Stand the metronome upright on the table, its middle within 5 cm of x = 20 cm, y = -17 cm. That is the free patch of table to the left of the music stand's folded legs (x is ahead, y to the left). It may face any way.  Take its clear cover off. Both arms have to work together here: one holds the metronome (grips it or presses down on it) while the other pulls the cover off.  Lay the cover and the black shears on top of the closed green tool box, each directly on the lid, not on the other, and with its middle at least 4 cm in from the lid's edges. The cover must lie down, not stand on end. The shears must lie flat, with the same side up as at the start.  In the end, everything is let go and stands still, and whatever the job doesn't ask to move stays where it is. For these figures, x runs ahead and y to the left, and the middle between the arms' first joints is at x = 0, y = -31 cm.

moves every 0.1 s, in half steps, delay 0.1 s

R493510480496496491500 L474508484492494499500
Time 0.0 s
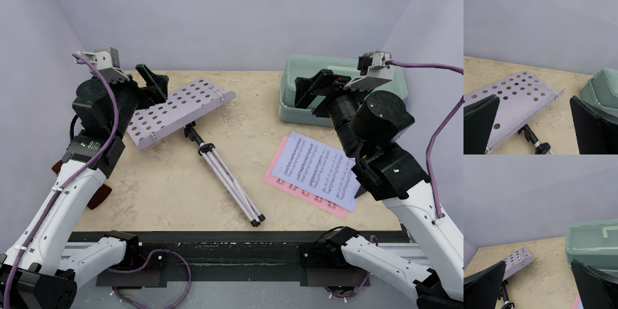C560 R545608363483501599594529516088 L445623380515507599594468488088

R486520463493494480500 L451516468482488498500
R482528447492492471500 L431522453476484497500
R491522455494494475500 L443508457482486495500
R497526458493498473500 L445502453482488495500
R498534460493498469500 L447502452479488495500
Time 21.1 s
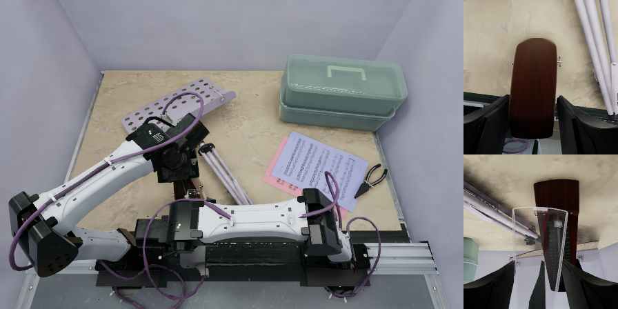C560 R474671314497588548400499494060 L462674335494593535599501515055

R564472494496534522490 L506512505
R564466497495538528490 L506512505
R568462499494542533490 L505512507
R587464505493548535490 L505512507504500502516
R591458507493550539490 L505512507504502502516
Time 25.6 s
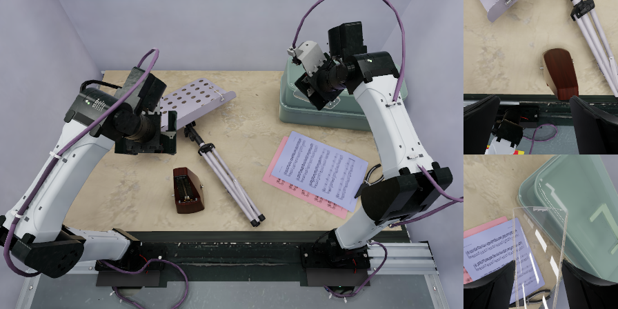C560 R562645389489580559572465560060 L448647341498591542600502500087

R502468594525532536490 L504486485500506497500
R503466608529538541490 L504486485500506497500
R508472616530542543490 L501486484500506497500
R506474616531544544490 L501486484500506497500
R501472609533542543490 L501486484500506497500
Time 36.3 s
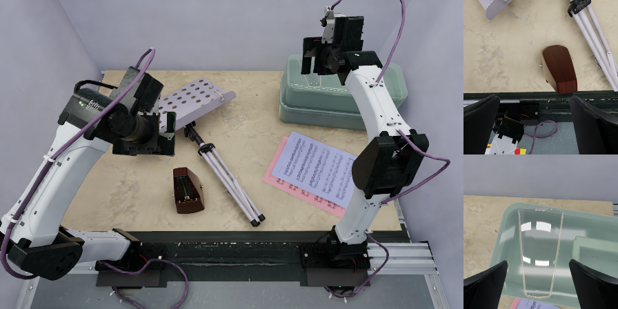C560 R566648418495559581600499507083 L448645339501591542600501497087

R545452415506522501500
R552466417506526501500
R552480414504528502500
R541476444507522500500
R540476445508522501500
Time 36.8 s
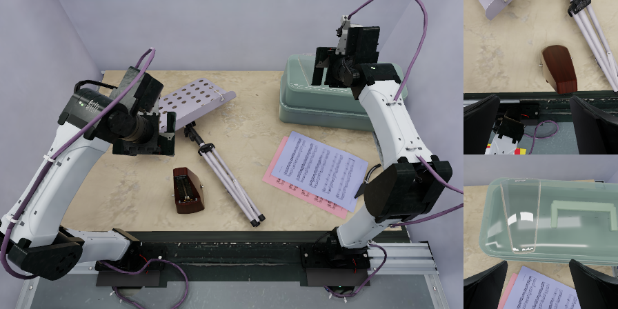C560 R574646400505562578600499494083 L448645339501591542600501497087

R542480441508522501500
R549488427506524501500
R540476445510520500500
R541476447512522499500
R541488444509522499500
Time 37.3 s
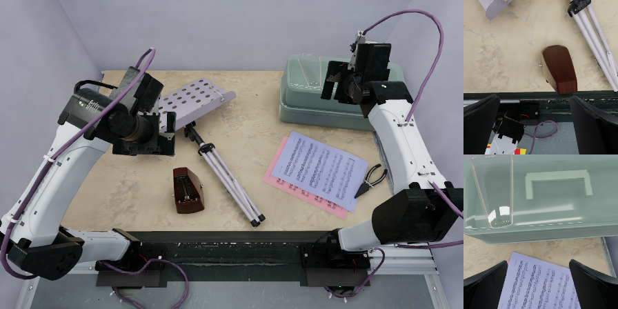C560 R580647388514563576598499483083 L448645339501591542600501497087

R549504431504526499500
R542494451507522500500
R542496451509522499500
R542506451509522499500
R548522439507526500500
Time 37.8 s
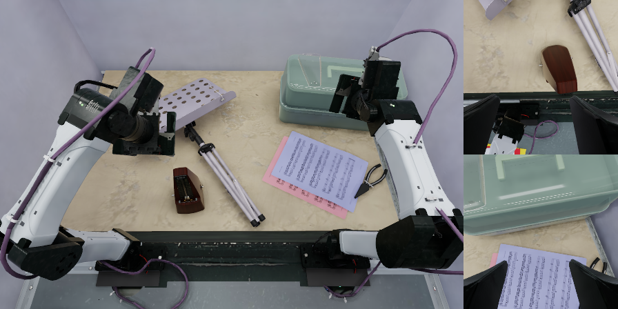C560 R587653376523565572596498471083 L448645339501591542600501497087

R540504460509520499500
R539502468513520498494
R540510470513520498494
R546532458510524498495
R538514471510520498500
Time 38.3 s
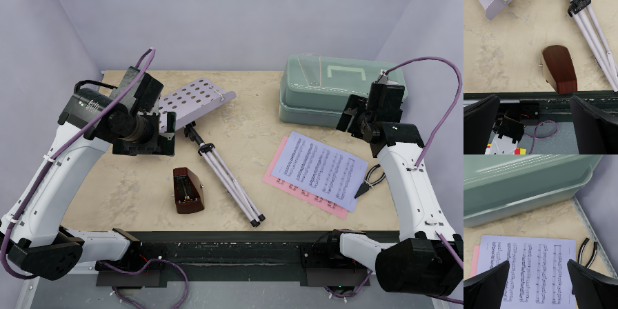C560 R593662363532568566591498459077 L448645339501591542600501497087

R538510481515520497494
R538516485517520496494
R545538473515522497500
R536522482512518496500
R538516488517518496494
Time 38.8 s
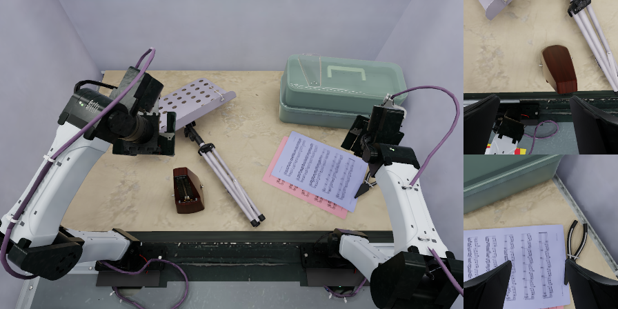C560 R599673354539570560586497449072 L448645339501591542600501497087

R539516492518518495494
R545536481515522494500
R538522488514518495500
R539520492515518494495
R541520493517518493495
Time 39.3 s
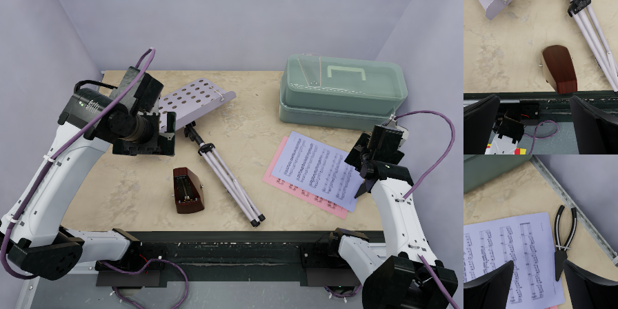C560 R604683348545570556580497440065 L448645339501591542600501497087

R545534483515520494500
R538520491514516492500
R536510499514514492500
R533502506516512491500
R534506503516512491500
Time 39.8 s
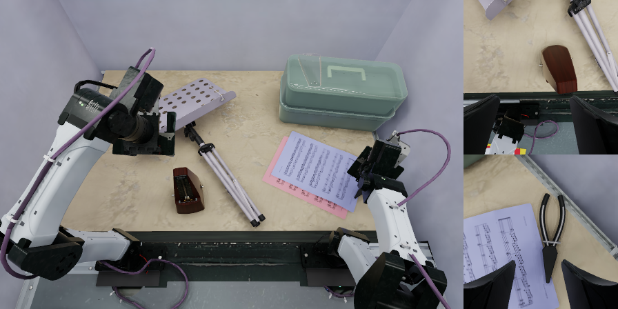C560 R609693342550570552574497433062 L448645339501591542600501497087

R530506501514512492500
R526498506514508492500
R524490510514508492494
R524488510514506492494
R521490509513506494495
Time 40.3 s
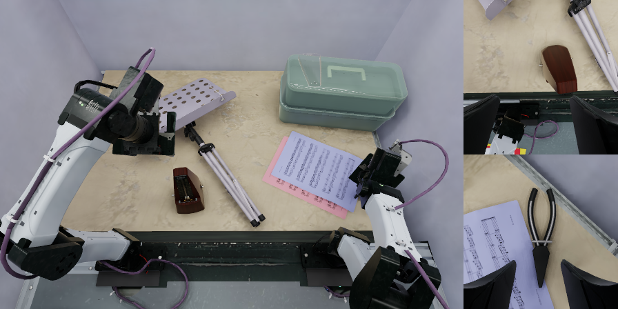C560 R611698339553569549571497429056 L448645339501591542600501497087

R521492509513506494500
R520492511511504492500
R520492511511504492500
R518488512510502493500
R516484513510502493500
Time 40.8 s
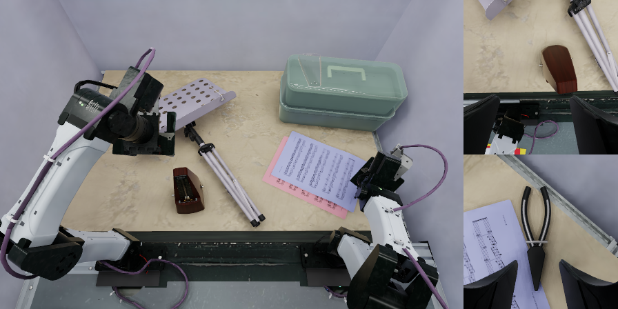C560 R613700337554569548568497427056 L448645339501591542600501497087

R513482515510500493500
R511482516510500493500
R510484515508500494500
R510482515508500494500
R510482515508500494500
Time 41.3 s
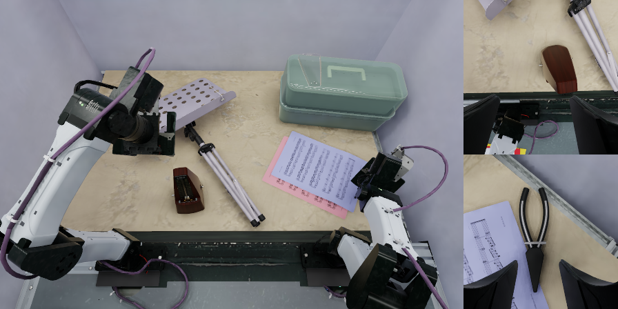C560 R613700337555568549568497427056 L448645339501591542600501497087

R510482515508500494500
R510482515508500494500
R510482515508500494500
R510484515508500494500
R508486511507500495500
R507490507
R505494504
R504496502
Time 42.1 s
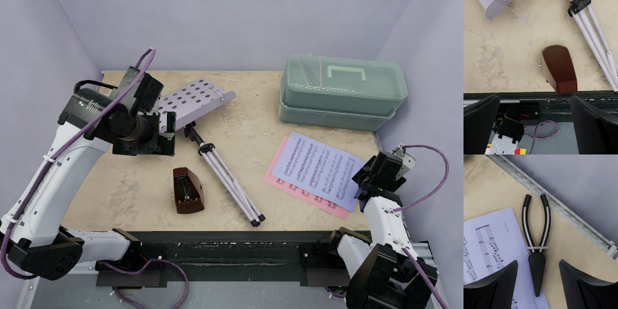C560 R614699339556566551568499427056 L448645339501591542600501497087

R504496502
R504496502
R504496502
R503496500
R503496500
R503496500
R502496503
R502496503
R501496502
R501496502
R500514503499498498493
R498526504499498498493
R498538504499498498495
R497532502
R501522504
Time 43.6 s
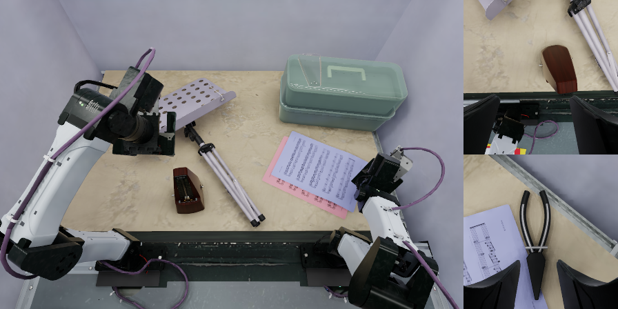C560 R614704338556567549568498426049 L448645339501591542600501497087

R503512508505498497500
R501514509
R501518504
R499514506
R499514506502496499494
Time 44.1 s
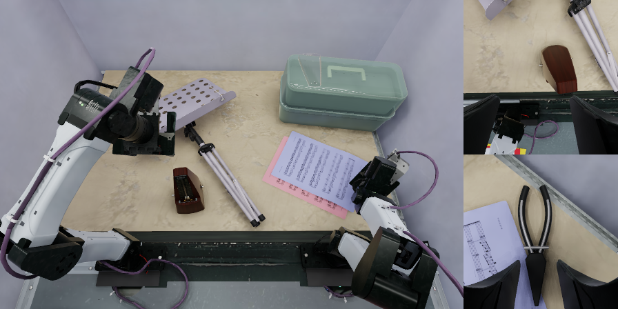C560 R614707338556566550568499426049 L448645339501591542600501497087

R499514506502496499494
R496512505
R495508503500496500460
R496502505502496499460
R496502505502496499469
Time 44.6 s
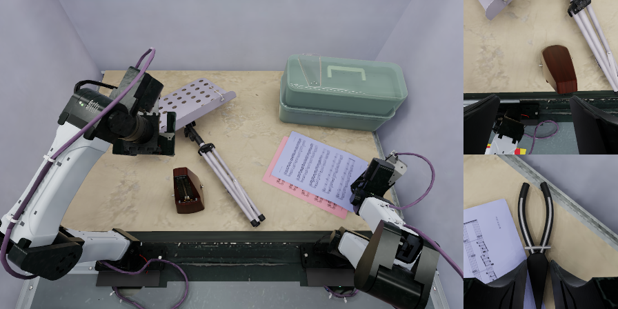C560 R614708339556565551568499427029 L448645339501591542600501497087

R495502503500496500472
R495502503500496500472
R495502503500496500472
R495502503
R495502503
R495502503
R495502503
R497502502
R497502502
hold
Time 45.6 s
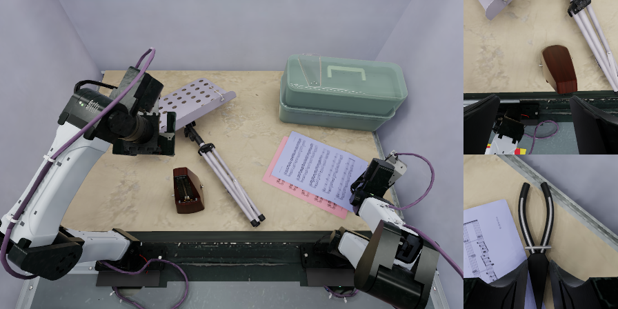C560 R614708339556565551568499427029 L448645339501591542600501497087

R497502502
hold
R494476502
R488452501
R485414506500494500490
R486382512500492500490
R489364515498490501490
R485368510491486504490
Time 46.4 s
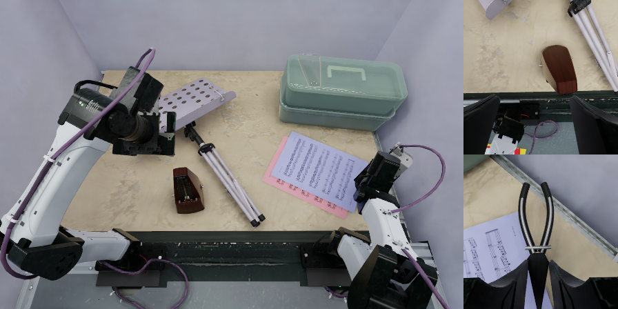C560 R614691343556560557571501429029 L448645339501591542600501497087

R484378511486482505490
R484382516485480506490
R489386530485480506490
R494388541486480505490
R499394554489478505490
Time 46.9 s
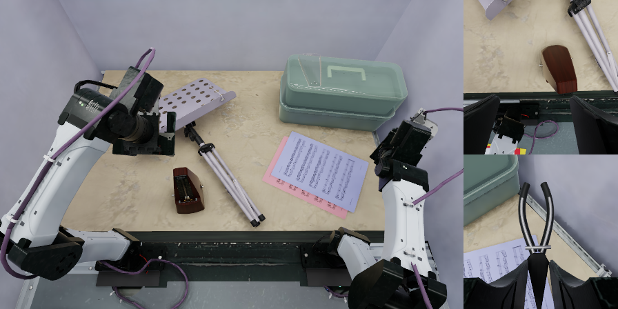C560 R614665351550561561577500437029 L448645339501591542600501497087

R502396565491478504490
R504406578492478503490
R506412591492478503490
R505432587495480503490
R501448582495480503490
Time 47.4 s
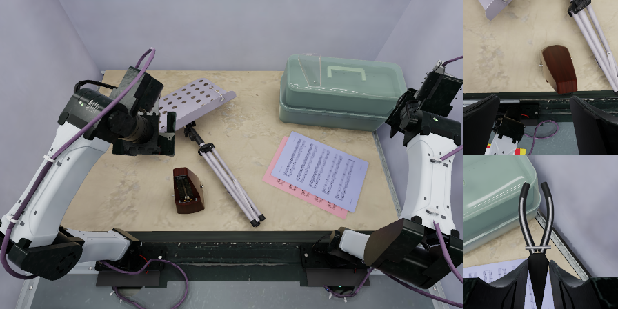C560 R618647370543562565584499446029 L448645339501591542600501497087

R497460573495480503490
R493470546497486502490
R495474552498486501490
R496478557498486501490
R499472579500484500490
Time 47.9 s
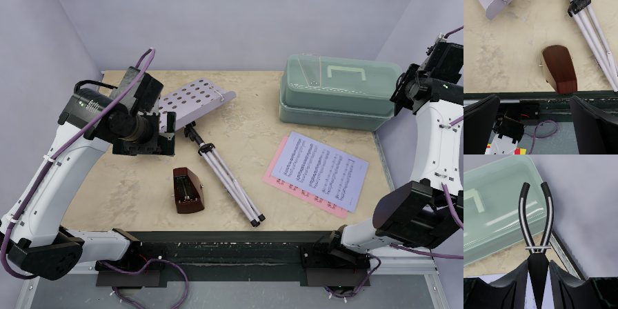C560 R621643382537564567588499452029 L448645339501591542600501497087

R498478560501486502490
R495490559498486501490
R495492559500486503490
R500486576503484500490
R494490558501486502490
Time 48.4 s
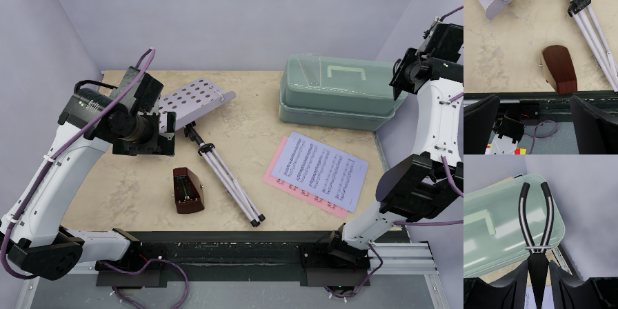C560 R623642397533564570591499459029 L448645339501591542600501497087

R492500547498488501490
R490498539500490500490
R492492540503492500490
R492494537503492500490
R492492527503494500490
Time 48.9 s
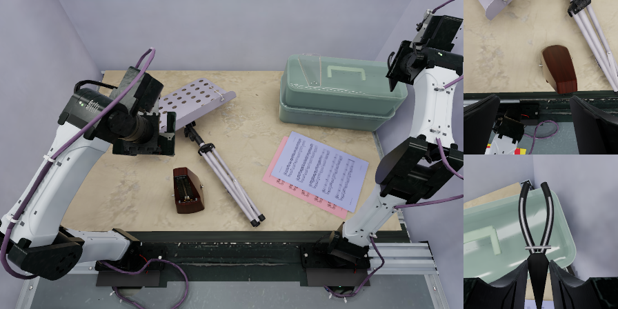C560 R624646406529565570593499463029 L448645339501591542600501497087

R492490523503494500490
R491486519504496499490
R492486520504496499490
R492488520
R494488523504496499490
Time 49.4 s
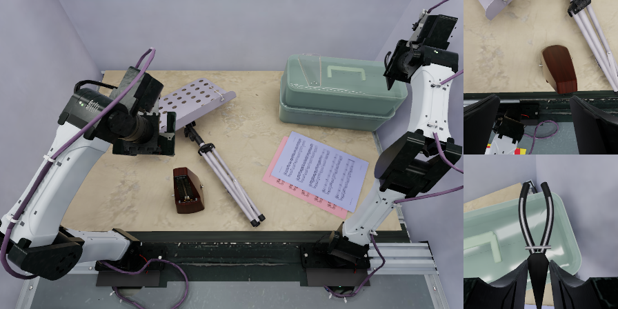C560 R624648409528566570593499464029 L448645339501591542600501497087

R494488523504496499490
R493484517506498501490
R492480513507498500490
R491476509507498500490
R491474509507498500490
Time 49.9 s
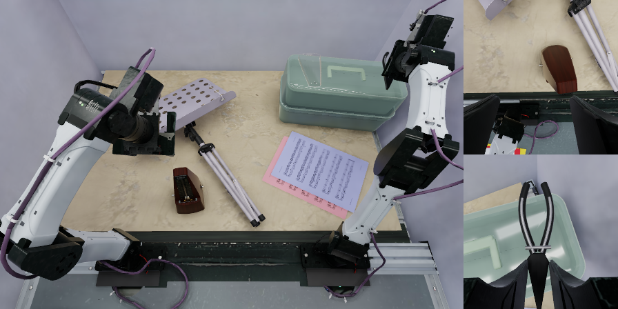C560 R624650411528566570593499464029 L448645339501591542600501497087

R493474507507498500490
R493474507507498500490
R493474507507498500490
R491474509507498500490
R493474507507498500490
R493476507507498500490
R492480506
R492480506
R493480505
R493480505
R493480505
R493480505
R493480505
R493480505
R495480503
R497482502
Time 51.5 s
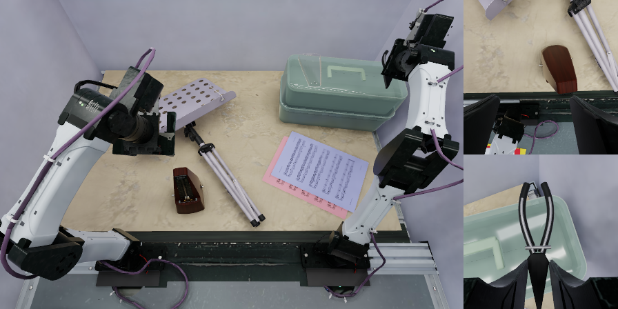C560 R623649412527565571594499465029 L448645339501591542600501497087

R498484501
R500484500
R500484500
R500484500
R500484500
R498490497
R495496493
R494498492
R494506487
R491504484
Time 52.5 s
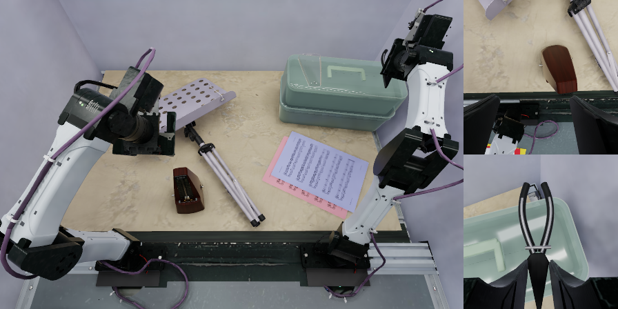C560 R623651412527565571594499465029 L448645339501591542600501497087

R491496484
R492492486
R494492487
R495494489
R496500488
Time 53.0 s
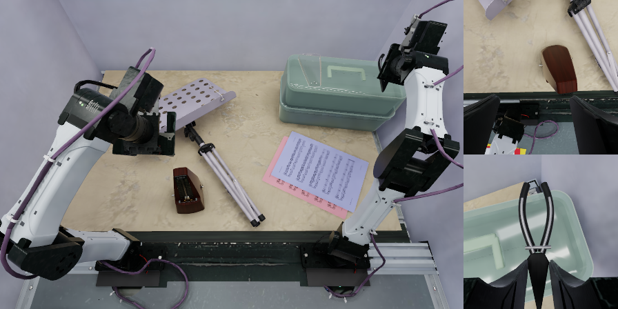C560 R622654411527565571594499466029 L448645339501591542600501497087

R498500490
R498500490
R498500490
R498500490
R496502488
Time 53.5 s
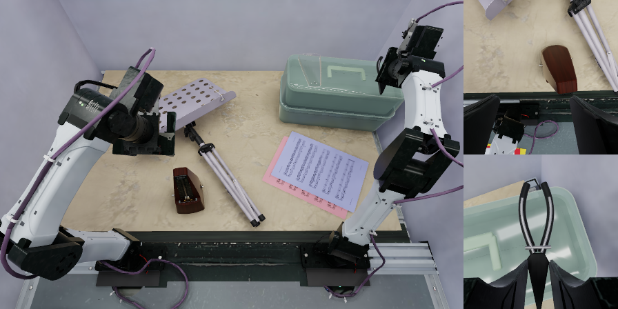C560 R622656411527565571594499466029 L448645339501591542600501497087

R496506488
R496512488
R496516488
R496522488
R496528488
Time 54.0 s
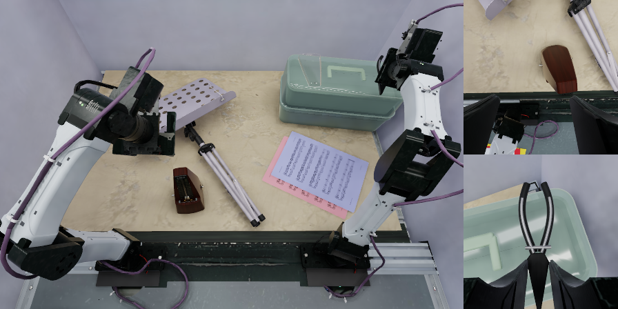C560 R622656411527562573594499466029 L448645339501591542600501497087

R496532488494502502490
R496532488492502503490
R496532488492502503490
R495532486492502503490
R495532486492502503490
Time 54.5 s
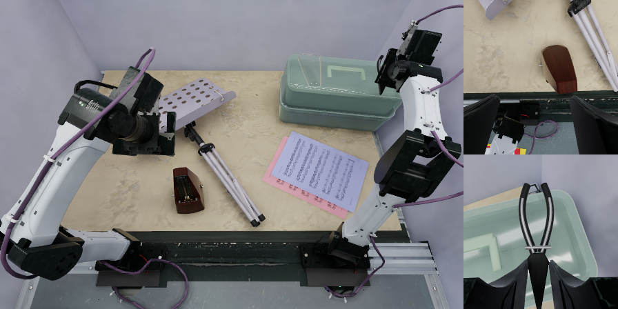C560 R623656412528561574594499466029 L448645339501591542600501497087

R495530486491502504490
R495530486491502504490
R495530486491502504490
R495528486491502504490
R495530486491502504490
R495530486491502504490
R495528486491502504490
R495530486491502504490
R495530486491502504490
R495530486491502504490
R495530486491502504490
R495530486491502504490
R495528486491502504490
R495528486491502504490
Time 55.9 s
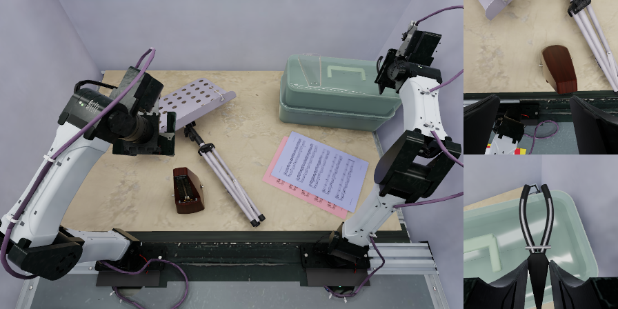C560 R623656412528560575594499466029 L448645339501591542600501497087

R495528486491502504490
R495528486489502505490
R494528487489500505490
R494528487489500505490
R494528487489500505490
R495528486489502505490
R495528486489502505490
R495528486489502505526
R495528486489502505526
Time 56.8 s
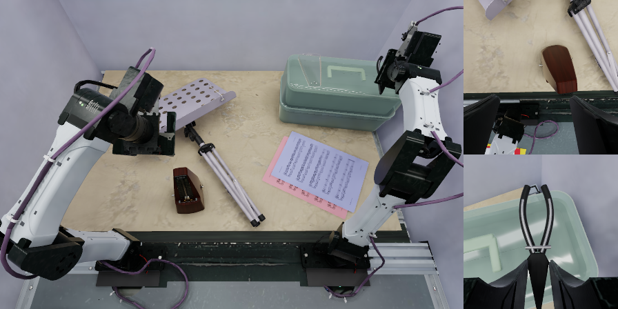C560 R623656412528560575594499466029 L448645339501591542600501497087

R494528487489500505524
R499522488490500502500
R501522487490502502500
R501522487490502502500
R501520487490502502500
R500494486496502501500
R499466481497502500500
R492432464505502497510
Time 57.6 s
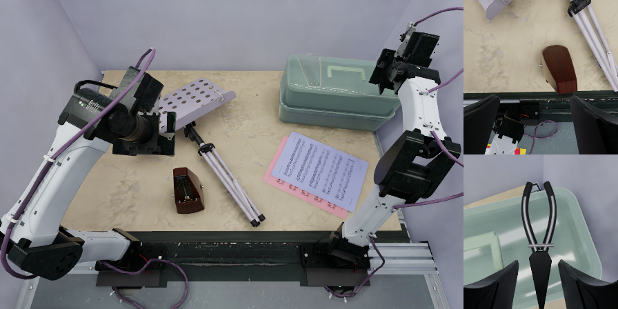C560 R622657412527561575594500466054 L448645339501591542600501497087

R486398446511500495510
R484392438517500493514
R484398443520500491507
R488426452516502491505
R494454467513502494500
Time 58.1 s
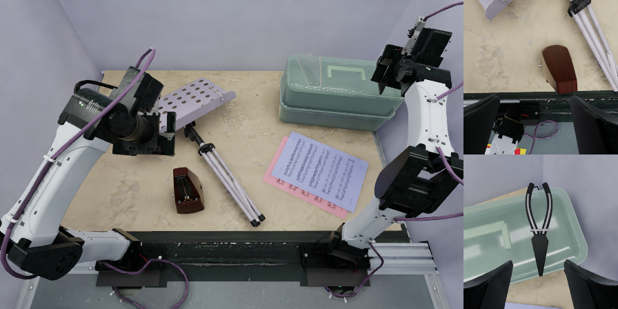C560 R618644402528556578594500466069 L448645339501591542600501497087

R498472480508500494500
R501472484508502494500
R501460487513502494500
R500450486514500492500
R500448483516500491500
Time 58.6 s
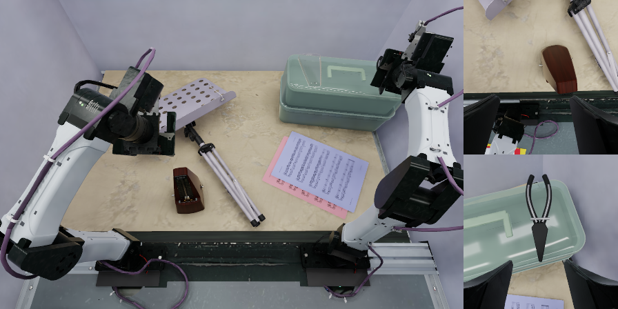C560 R616646398528558577594500466069 L448645339501591542600501497087

R502446489516500491500
R504454495514500492500
R506458501514502492500
R507464503513502494500
R507464503513500494500
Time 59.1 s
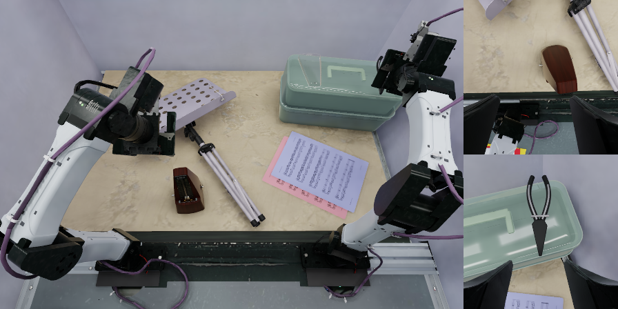C560 R616644396528556578594500466069 L448645339501591542600501497087

R508460504513500494500
R508460504513502494500
R508460504513502494500
R508460504513502494500
R508460504513502494500
R508460504513502494500
R507460503513502494500
R506466501511500495500
R506474501507500495500
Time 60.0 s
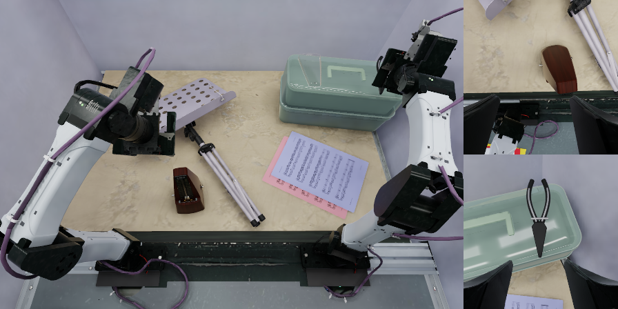C560 R616641396529553580594500466069 L448645339501591542600501497087

R504486502
R504492502
R504494502
R504492502
R504492502
R504494502
R504492502
R504494502
R504494502
R504494502
R504494502
R504492502
R504494502
R504494502
R504494502
R504494502
R504494502
R504494502
R502494503
hold
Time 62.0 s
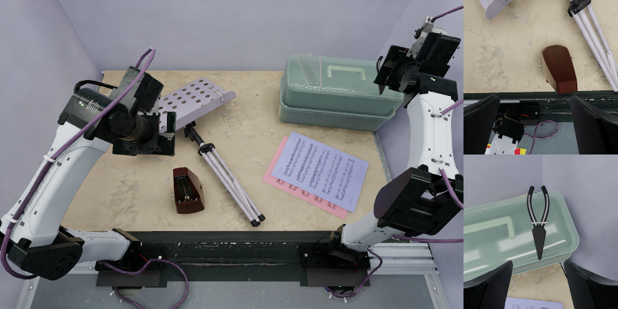C560 R616639396530551581594499466069 L448645339501591542600501497087

R501504502
R501508502
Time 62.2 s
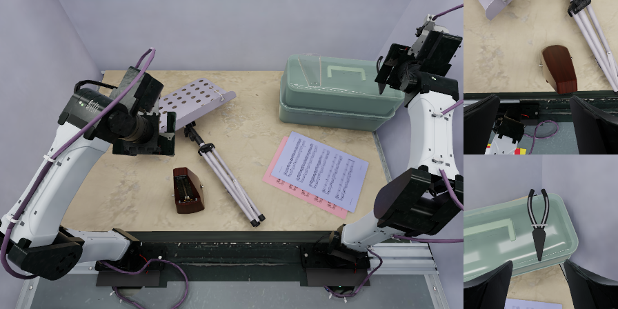C560 R616638396530550581594499466069 L448645339501591542600501497087

done
